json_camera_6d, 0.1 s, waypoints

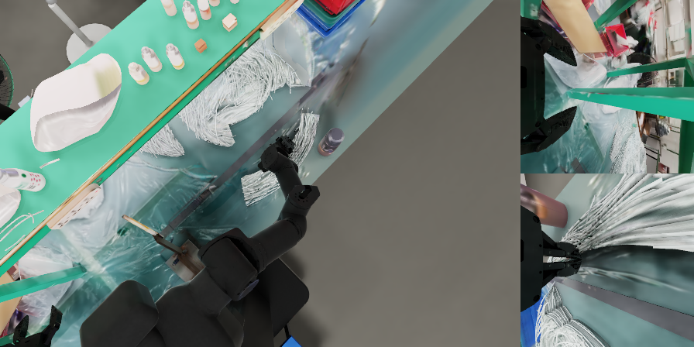R 138 -156 1487, 28 -29 92, -70 -71 -1, 0. L -810 492 1174, -30 -66 69, 93 -36 5, 95. Camera 1468, 0 -16 -99
{"right": {"position": [0.138, -0.156, 1.487], "rotation": [-0.653, 0.642, 0.402, -0.704, -0.710, -0.009], "gripper": 0.000}, "left": {"position": [-0.810, 0.492, 1.174], "rotation": [-0.213, -0.655, -0.725, 0.931, -0.361, 0.053], "gripper": 0.095}}

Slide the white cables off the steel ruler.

{"right": {"position": [0.129, -0.158, 1.484], "rotation": [-0.655, 0.641, 0.399, -0.702, -0.712, -0.008], "gripper": 0.013}, "left": {"position": [-0.810, 0.492, 1.174], "rotation": [-0.213, -0.655, -0.725, 0.931, -0.361, 0.053], "gripper": 0.095}}
